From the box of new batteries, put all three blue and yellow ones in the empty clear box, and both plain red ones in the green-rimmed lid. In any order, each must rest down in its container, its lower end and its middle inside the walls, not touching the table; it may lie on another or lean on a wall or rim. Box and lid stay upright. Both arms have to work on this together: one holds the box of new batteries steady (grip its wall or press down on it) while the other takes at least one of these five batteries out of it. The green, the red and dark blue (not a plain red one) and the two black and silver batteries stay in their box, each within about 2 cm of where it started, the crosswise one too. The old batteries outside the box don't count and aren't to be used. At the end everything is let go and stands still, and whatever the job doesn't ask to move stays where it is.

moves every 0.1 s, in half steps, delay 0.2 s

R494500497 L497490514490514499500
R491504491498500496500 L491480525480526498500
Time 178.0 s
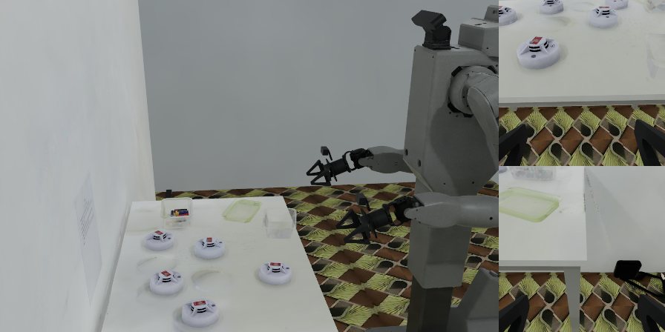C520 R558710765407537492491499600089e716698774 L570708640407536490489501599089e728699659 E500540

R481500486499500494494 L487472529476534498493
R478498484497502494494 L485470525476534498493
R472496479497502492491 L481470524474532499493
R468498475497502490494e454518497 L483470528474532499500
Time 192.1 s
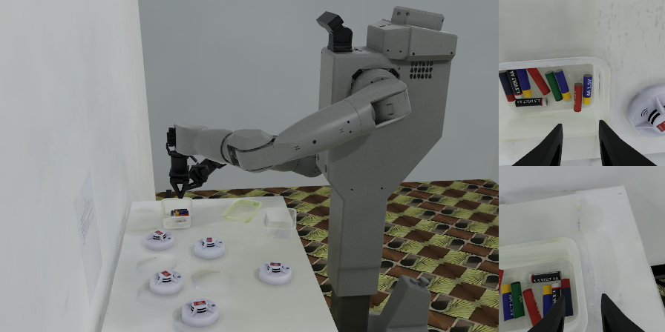C520 R433708729427568496503509600030e564701781 L435702696500600498504498400022e505636616 E500540

R477518492 L494530499500504500500
R479520494 L494526503
R481528492 L494528503502502500500
R484520494e485494507 L498528502
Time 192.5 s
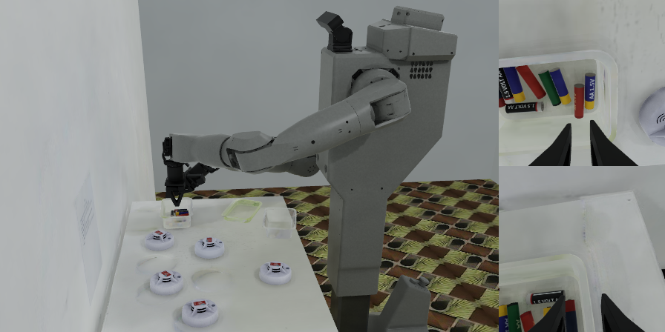C520 R427712727427568496503509600030e559700779 L432709696500600499502499400015e505638618 E500540

R486514495e487494509 L502522502
R488510499 L502514504
R489512505 L502510502
R492514503 L502512502
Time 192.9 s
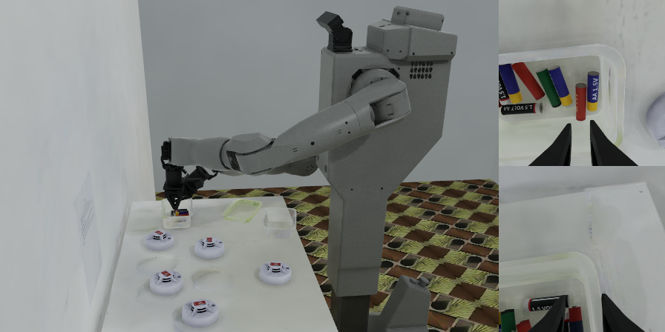C520 R425716725427568496502509600030e558700779 L431712696500600500502500400015e505640619 E500540

R492514501 L502514500
R494512499 L502514500
R496504500 L504510500
L502506502
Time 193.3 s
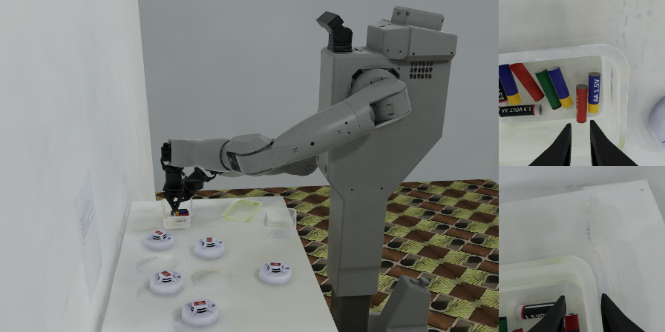C520 R423719726427568496503509600030e557699780 L431714696500600500502500400015e505640620 E500540

L502504502
hold
hold
hold
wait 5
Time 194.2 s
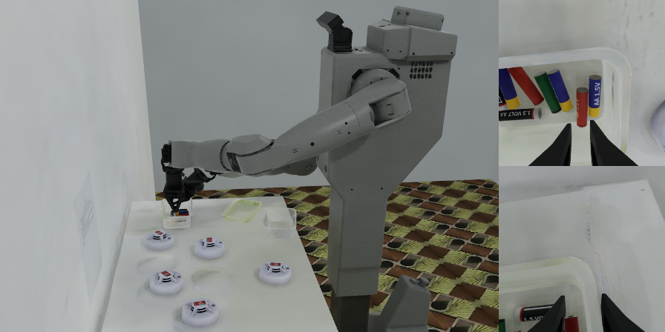C520 R423719726427568496503509600030e557699780 L431715696500600500502500400015e506641620 E500540

R498500504500500500495
R499500506498500500495
R499502506500500500494
R500502504500500500494
R500500502500500500494
R502502502500500500494
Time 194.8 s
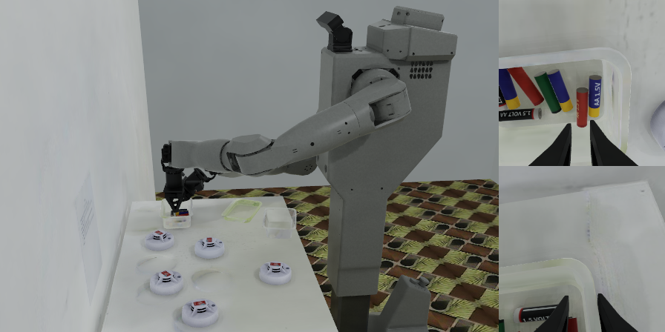C520 R423719726427568495502509600022e556699780 L431715696500600500502500400015e506641620 E500540

R502502502500500500494
R500502502500500500494
R500500502500500500495
R500500500500500500495
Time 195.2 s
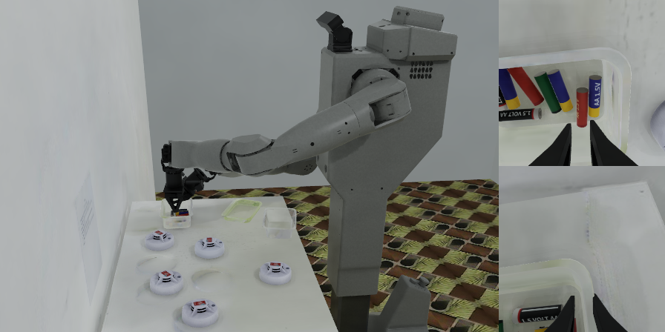C520 R423719726427568495502509600012e556699780 L431715696500600500502500400015e506641620 E500540

R500502500500500500495
R500500500500500500495
hold
hold
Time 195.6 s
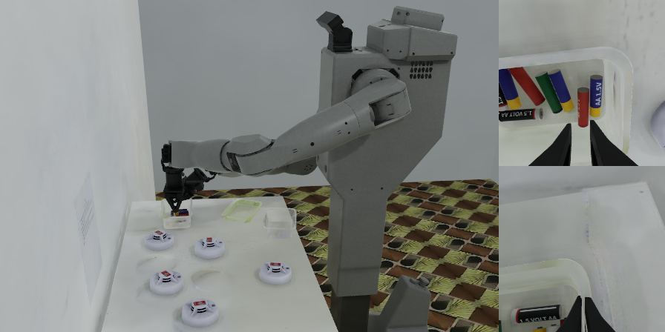C520 R423719726426568495502509600003e556699780 L431715696500600500502500400015e506641620 E500540

hold
R500500500500500500507
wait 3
L502512500
L502526498
L506536499
L508538499
L506534501
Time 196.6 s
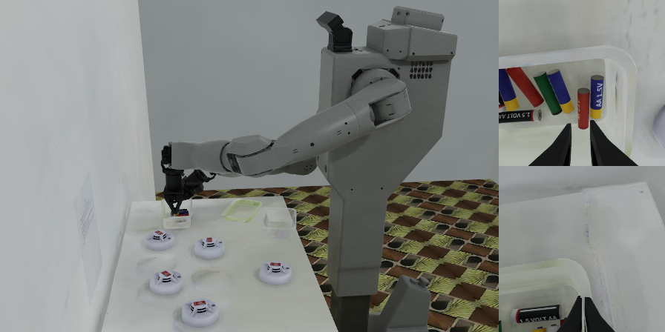C520 R423719726426568495502509600002e556699780 L431717696500600500502500400015e506642620 E500540

L502530502
L502524502
L504522502
L502516502
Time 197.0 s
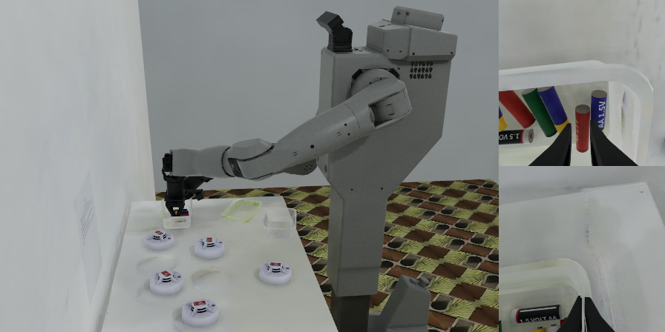C520 R423719726426568495502509600002e556699780 L432724696500600500502500400015e507645622 E500540

L500512500
L502506504
L501504508
L501502510
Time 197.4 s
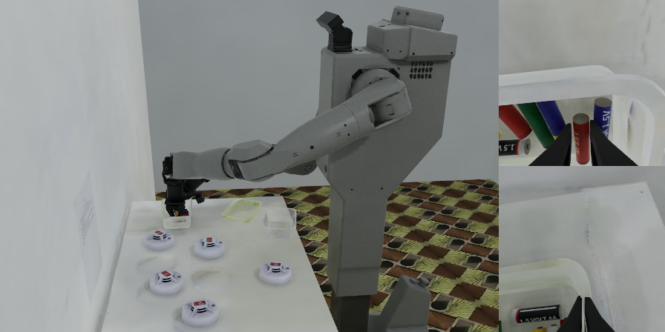C520 R423719726426568495502509600002e556699780 L432726696500600500502500400015e507646623 E500540

L503502512
L503504506
L502508498
L501510494e506514501
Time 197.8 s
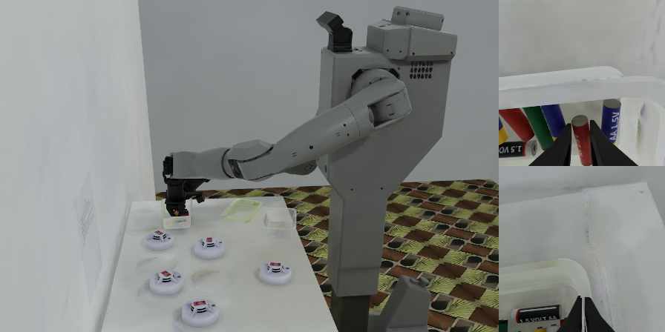C520 R423719726426568495502509600002e556699780 L432726698500600500501500400015e507646624 E500540

L501512494e506514501
L504510496
L500504498
hold
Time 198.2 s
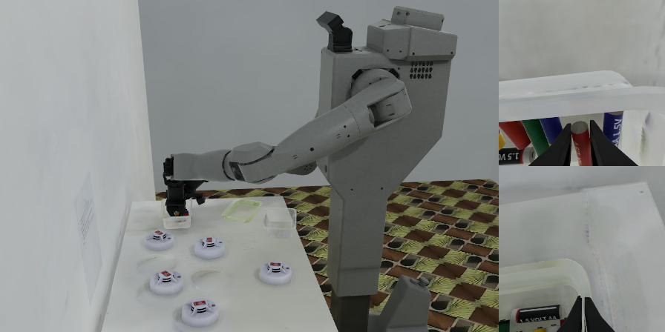C520 R423719726426568495502509600002e556699780 L432728698500600500502500400015e508648624 E500540

hold
hold
L498500498500500500492
L498500498500500500492
L500500498502500500495
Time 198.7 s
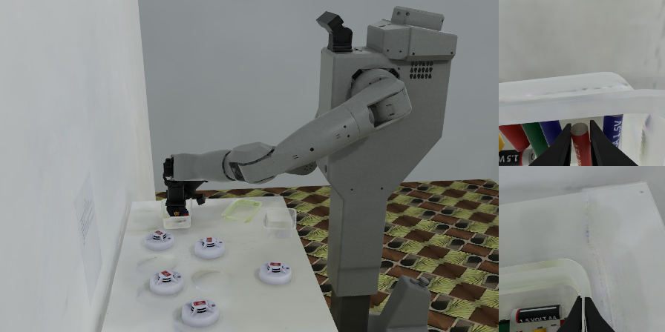C520 R423719726426568495502509600002e556699780 L432728698500600500501500400014e508648624 E500540

hold
hold
L498482498500500500504
L497462494
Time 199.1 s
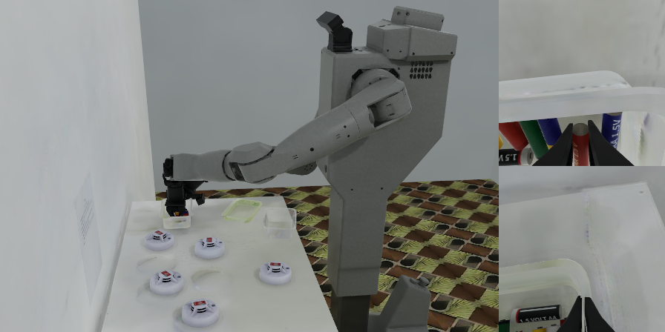C520 R423719726426568495502509600002e556699780 L432728698500600501501501400012e508648624 E500540

L499424494
L494390495
L526394505502504502500
L561418508502508502500
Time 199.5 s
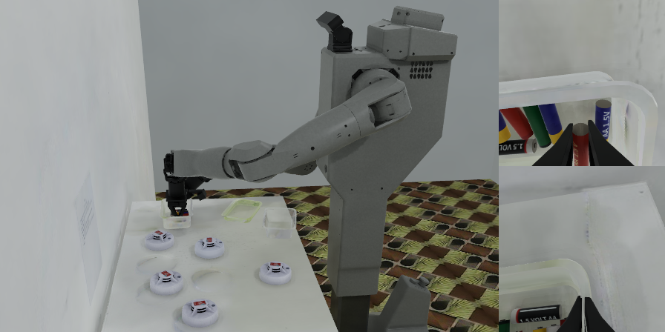C520 R423719726426568495502509600002e556699780 L434721697502600500501500400012e507645621 E500540

L583464511500510500500
L584500505498510498500
L578508502498508498500
L552504501
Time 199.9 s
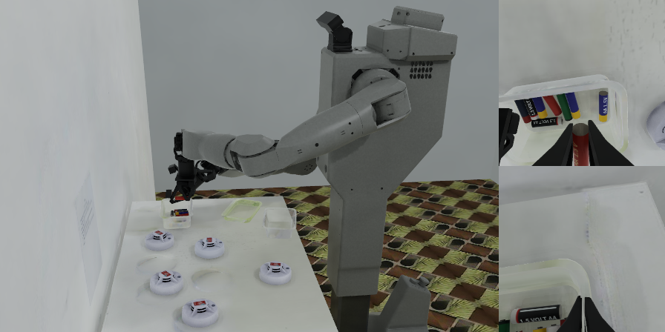C520 R423719726426568495502509600002e556699780 L444705700500600501496501400012e507639612 E500540

L550500503500506500500
L562500506500508500500
L577498510500510500500
L554502506
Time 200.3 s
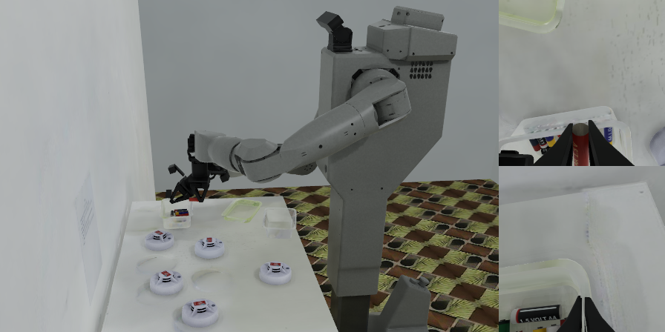C520 R423719726426568495502509600002e556699780 L456706701501600501491501400012e510641608 E500540

L552504507500506500500
L559500510500506500500
L575498514500510500500
L555500512500508498500
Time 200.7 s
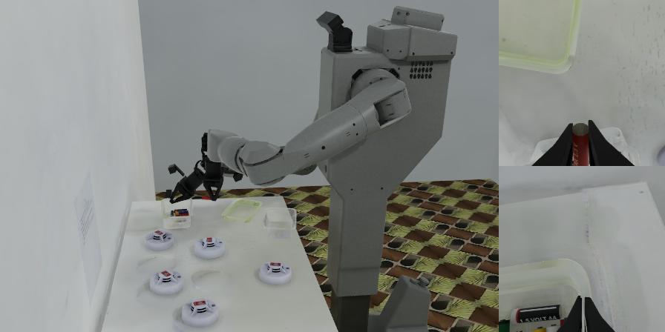C520 R423719726426568495502509600002e556699780 L469706703500600501486501401012e512642605 E500540

L553504514500506498500
L551504515498504500500
L556502518500506500500
L550504517500506500500
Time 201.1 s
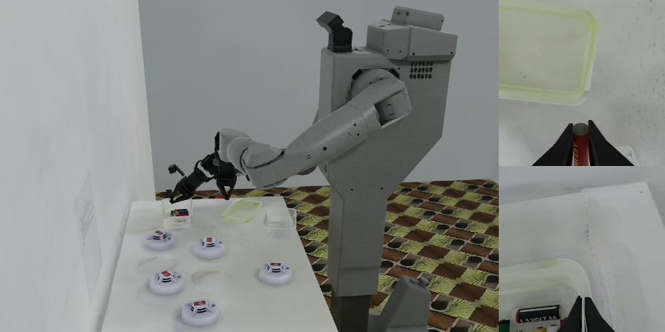C520 R423719726426568495502509600002e556699780 L480706706500600501481501402012e513644604 E500540

L533504511
L519510508
L516516506
L516518504
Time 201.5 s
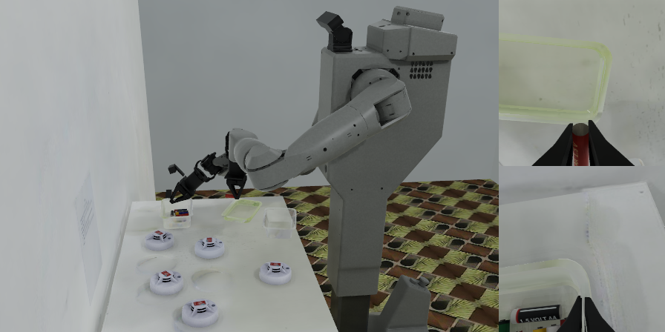C520 R423719726426568495502509600002e556699780 L487707709501600501479501402012e514645604 E500540

L516516506
L512512505
L510510505
L512512505
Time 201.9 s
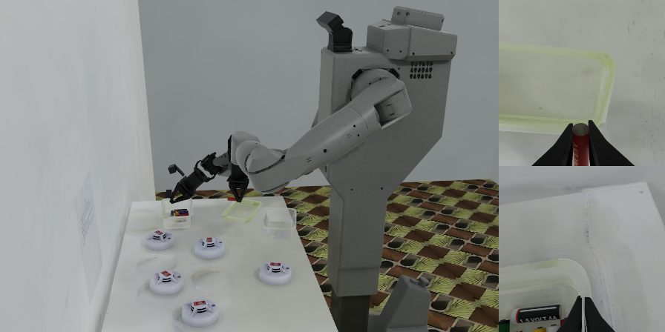C520 R423719726426568495502509600002e556699780 L489711709500600500479501402012e514647604 E500540

L512512505
L508506505
L504502502
Le504510500
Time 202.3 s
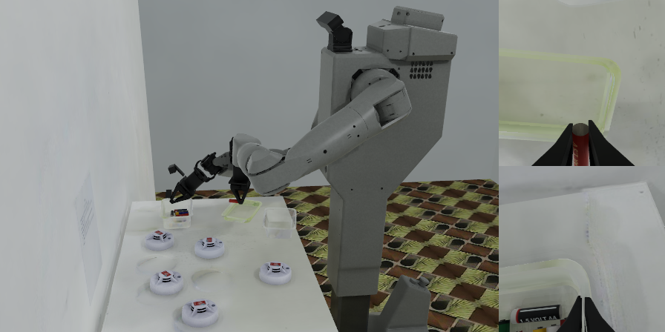C520 R423719726426568495502509600002e556699780 L490713710501600500479501402013e515648605 E500540

hold
L504502500
hold
hold
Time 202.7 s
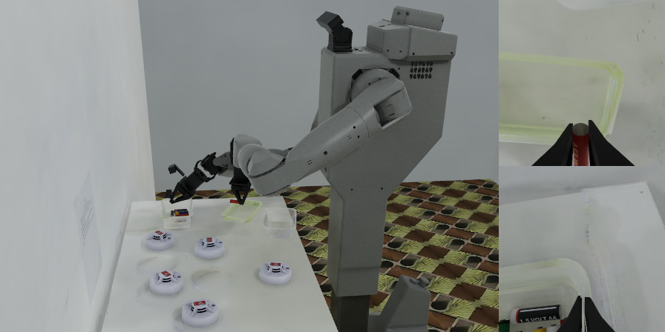C520 R423719726426568495502509600002e556699780 L491713710501600501479501402013e515650605 E500540

hold
L502522502
L504540504
L504536504
L508536503
L502530502e517534506
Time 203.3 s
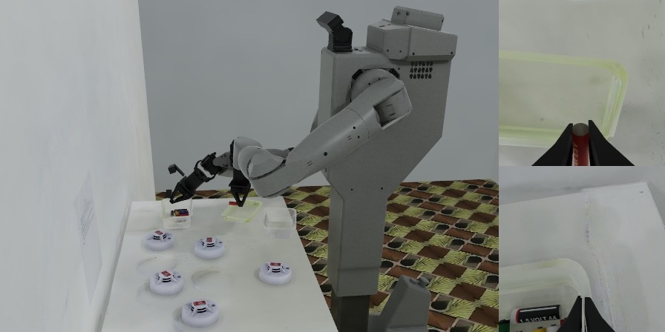C520 R423719726426568495502509600002e556699780 L490717710500600501479501402013e516651605 E500540

L502528502e519536506
L506526503
L508526501
L502514502
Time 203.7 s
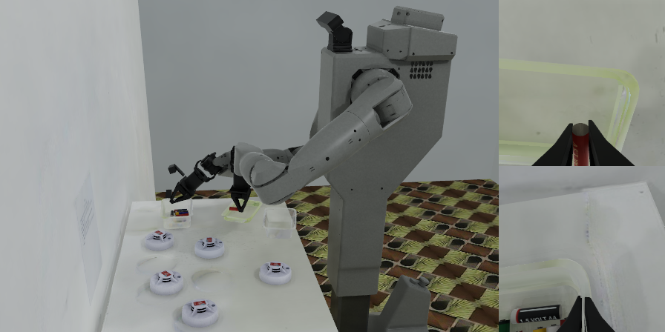C520 R423719726426568495502509600002e556699780 L491723710500600501479501402013e519656606 E500540

L500512504
L500514502e512522505
L500516502e514524505
L508518503
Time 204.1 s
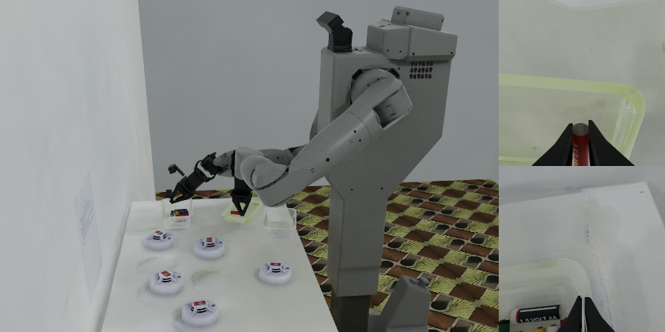C520 R423719726426568495502509600002e556699780 L491725710500600500478500402013e520658607 E500540

L504510500500502498514
L500502500500502500513
L498500502500500500508
hold
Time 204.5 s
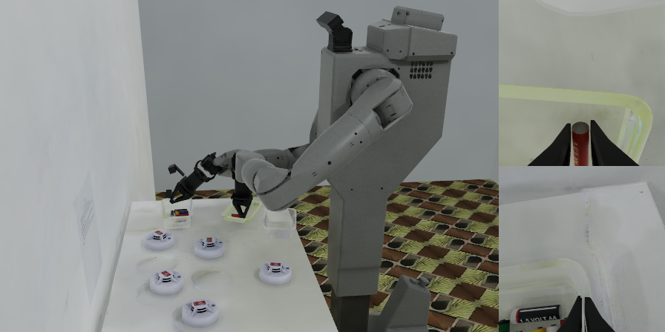C520 R423719726426568495502509600002e556699780 L492728710501600500478501402020e521661607 E500540

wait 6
L500476500
L500454498
L494420495
L490400495
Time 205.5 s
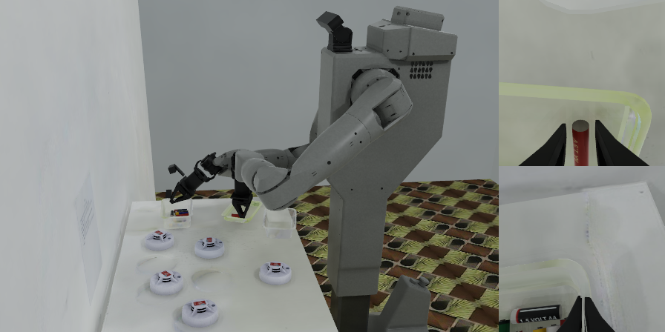C520 R423719726426568495502509600002e556699780 L492724711502600500478501403024e520659607 E500540

L458412480
L431432469e470428477
L420470459496496502500e472436483
L416486459494492503500
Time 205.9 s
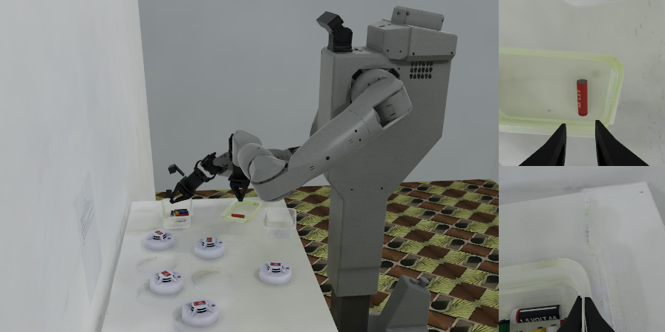C520 R423719726426568495502509600002e556699780 L488708710502600502477502403024e517652605 E500540

L423496466494490503500
L434504475492490499500
L432504481492490499500e480474520
L429498487492490501500e475470524
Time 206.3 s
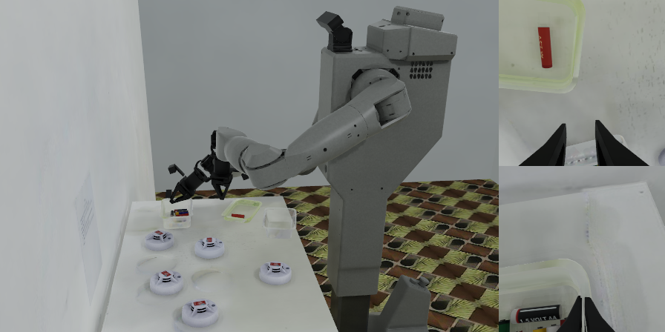C520 R423719726426568495502509600002e556699780 L472705703500600498483498402024e512643604 E500540

L425490490492490503500
L425492490494490501500
L429498491492490501500
L430500493492490501494
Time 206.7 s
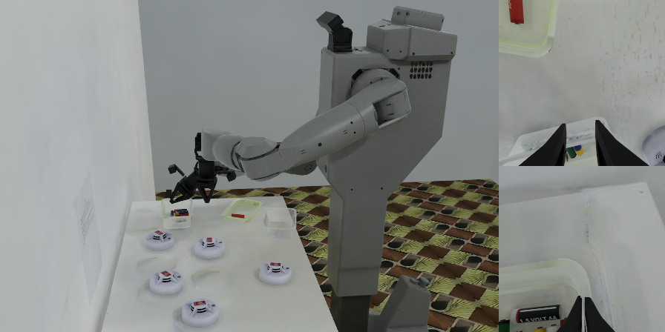C520 R423719726426568495502509600002e556699780 L456706699500600491491492401024e508639610 E500540

L428498497492490501494
L430498497492490501500e477478548
L436510493494492501500e481484544
L446514494496496502500
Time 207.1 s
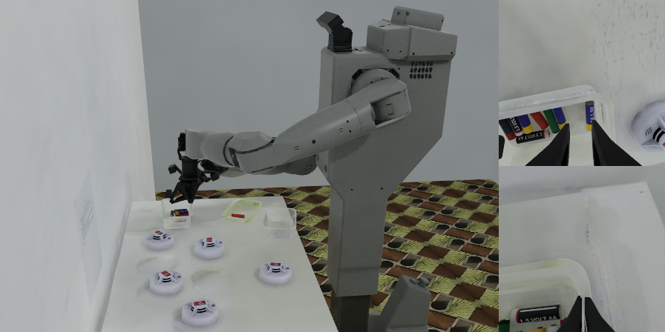C520 R423719726426568495502509600002e556699780 L444706697501599487498487401018e505637617 E500540

L460520494496496500500
L470522495
L482518498
L494520497
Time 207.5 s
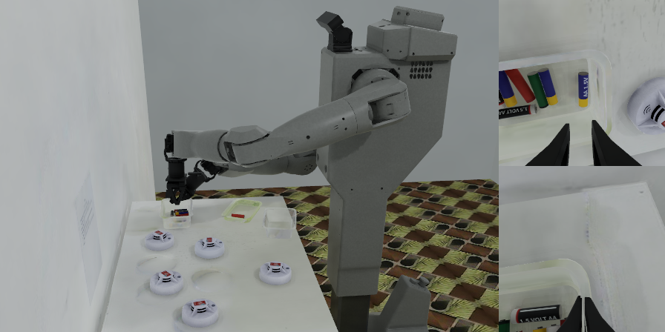C520 R423719726426568495502509600002e556699780 L433708696500599484502484401018e503635624 E500540

L498522496
L502522496
L502522496
L502520498
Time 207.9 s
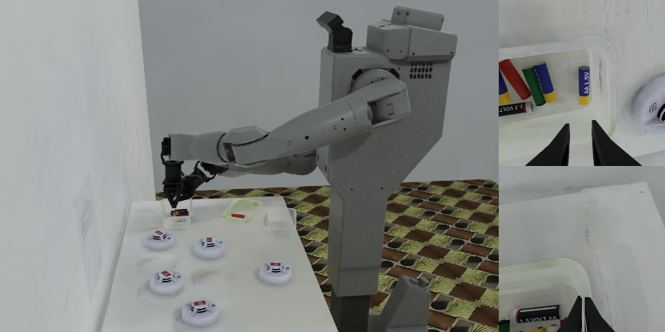C520 R423719726426568495502509600002e556699780 L430711695500599484502484401018e502636626 E500540

L500520498
L502518498
L502514498
L504508498
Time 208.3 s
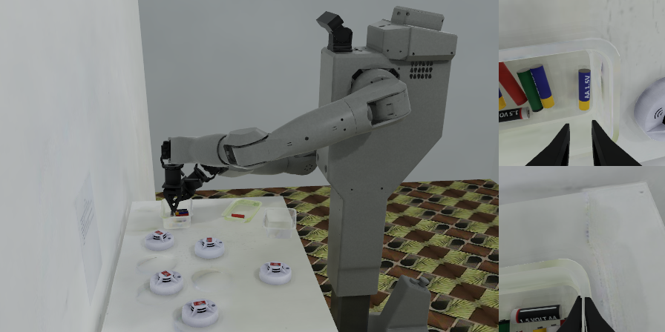C520 R423719726426568495502509600002e556699780 L430714695500599484502484401018e503638627 E500540

L502504498
L502504500
L502504498
L502504500
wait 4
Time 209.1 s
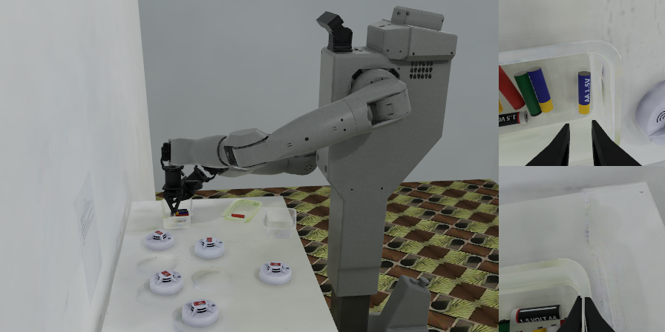C520 R423719726426568495502509600002e556699780 L430715695501599484502484401018e503639627 E500540

hold
L500512496
L501524494
L503534492
L503536492
L503532494e511532507
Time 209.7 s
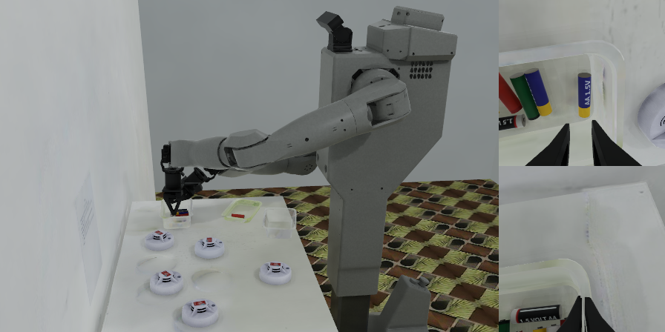C520 R423719726426568495502509600002e556699780 L430719694500599484502484401018e504640628 E500540

L500528496e511532509
L504528498
L504524496
L500512498
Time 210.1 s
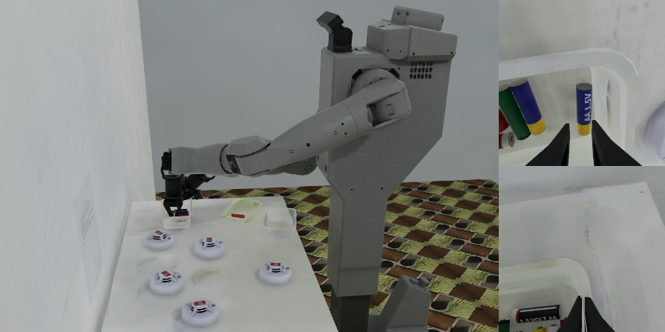C520 R423719726426568495502509600002e556699780 L430725693501599484502484401018e505645628 E500540

L500508498
L500504502
L499500508
L499500510
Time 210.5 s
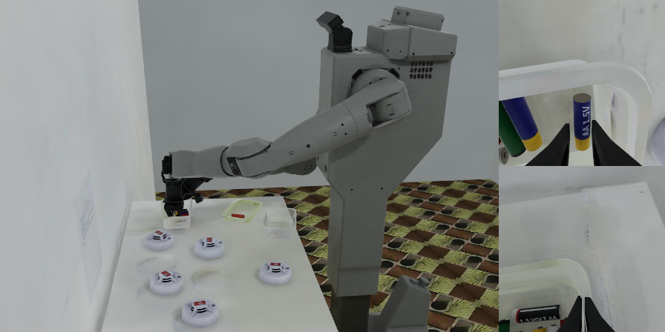C520 R423719726426568495502509600002e556699780 L431726693501599484502484401018e506646629 E500540

L501502512e503510512
L502504504e505512507
L502510496
L501508492
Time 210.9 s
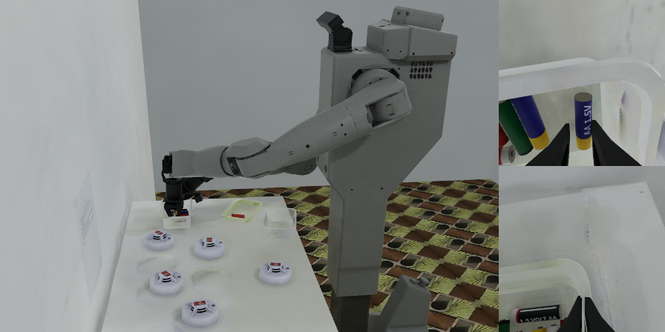C520 R423719726426568495502509600002e556699780 L431727695500599484502484401018e506647630 E500540

L499506492
L498502496
hold
hold
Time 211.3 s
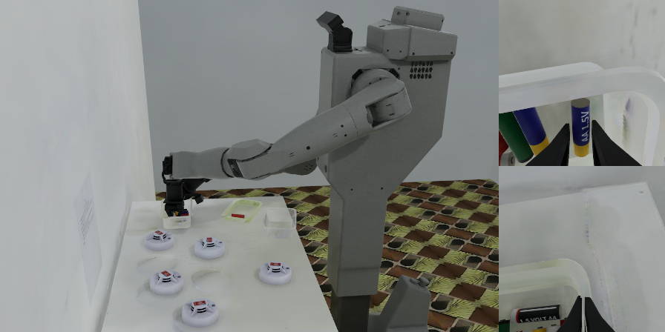C520 R423719726426568495502509600002e556699780 L431728694500599483501483401018e506648631 E500540

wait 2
L500502498500498500489
L500502498500500500489
L500502498498500500495
L500500498498500500495
L500500498500500500495
L498482500
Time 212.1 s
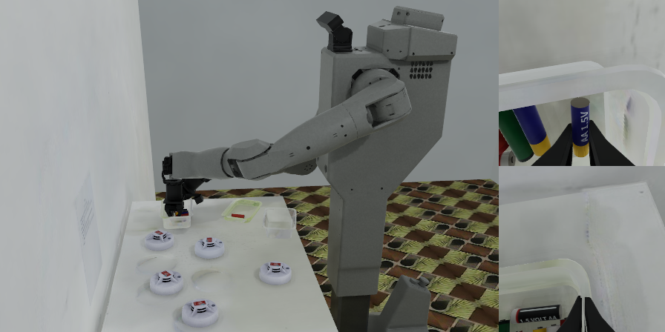C520 R423719726426568495502509600002e556699780 L430728694500599484502484401013e506648631 E500540

L496462502
L495426508
L492394515
L523394512
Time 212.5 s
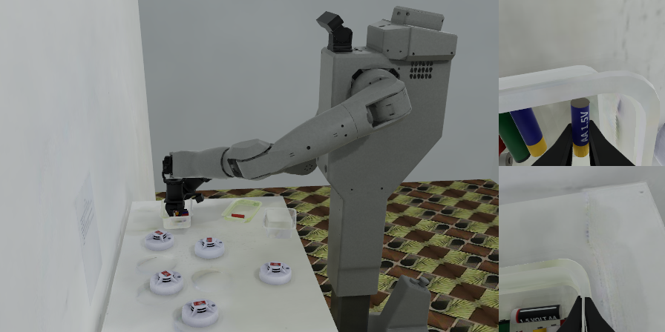C520 R423719726426568495502509600002e556699780 L432725694502598482501482402013e506646629 E500540

L556414502
L576460486e506462422
L577496476502502498490e511474429
L569498473
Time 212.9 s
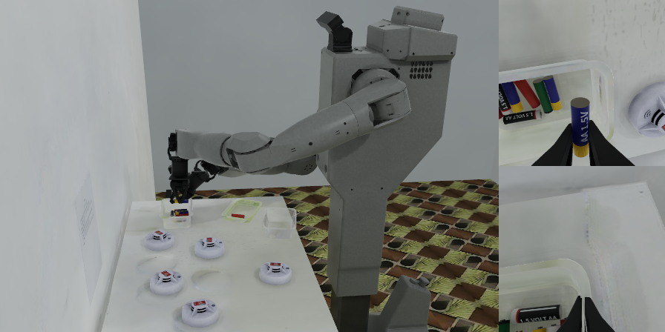C520 R423719726426568495502509600002e556699780 L439706697500599484501484401013e505640621 E500540

L540488486504500500504
L543492488504502500500
L558494488506504501500
L576496488506506501490
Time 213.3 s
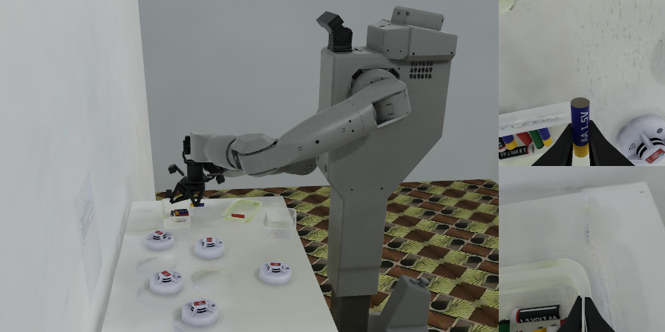C520 R423719726426568495502509600002e556699780 L451707692501599485500485401013e508638609 E500540

L548502485
L546500485504500500504
L558498486504502500500
L576496488506504499500
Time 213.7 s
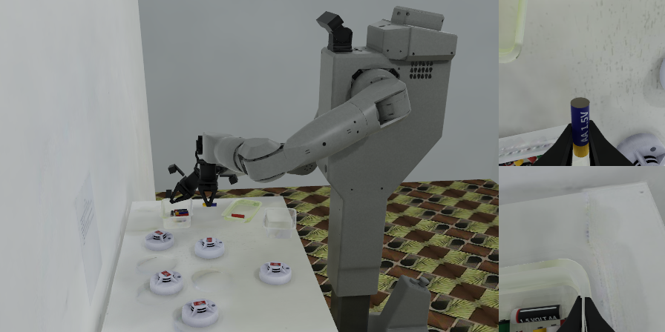C520 R423719726426568495502509600002e556699780 L462707690500599488498488401013e512638601 E500540

L548500487504502498490
L548502485
L558498484504502500504
L578496488506506501500
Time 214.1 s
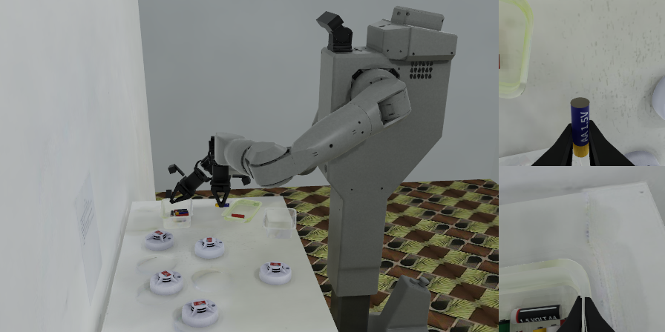C520 R423719726426568495502509600002e556699780 L474707687501600491497491400013e517639593 E500540

L552502487
L548502487502502498490
L558498486504500500490
L576496488506504501504
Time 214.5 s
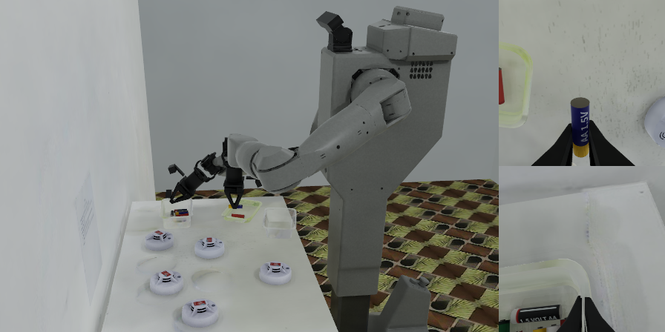C520 R423719726426568495502509600002e556699780 L485707685501600493494493400013e521640587 E500540

L549498489
L549500489504502498500
L558498486504502500490
L578496486506504499490e544520464
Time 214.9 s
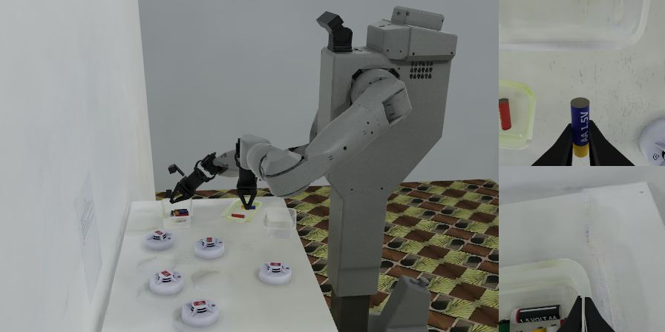C520 R423719726426568495502509600002e556699780 L497706683500600496492496400013e526641582 E500540

L552502487504502498504e535520475
L552508487
L550502487
L555498492504502500490
